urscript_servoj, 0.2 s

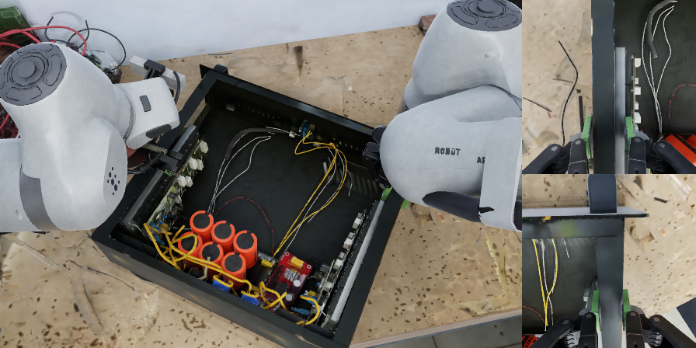R joints 0 9 10 -134 0 139 46, 493 -238 107, -6 1 -100, -58 -81 2, 25. L joints -8 22 -10 -121 -6 160 24, 619 118 109, 26 -19 -95, -57 -82 1, 37. Camera 204 30 771, 48 -9 -87, -19 -98 0
servoj([-0.0032, 0.1576, 0.1809, -2.3358, 0.0003, 2.4307, 0.8061]) # right
rq_move(183) # right
servoj([-0.1411, 0.3918, -0.1809, -2.1167, -0.1050, 2.8001, 0.4164]) # left
rq_move(149) # left

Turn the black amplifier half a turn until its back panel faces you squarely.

servoj([-0.0158, 0.1577, 0.1728, -2.2791, -0.0016, 2.4097, 0.7772]) # right
rq_move(255) # right
servoj([-0.1413, 0.3109, -0.1780, -2.1522, -0.0994, 2.7767, 0.4075]) # left
rq_move(255) # left
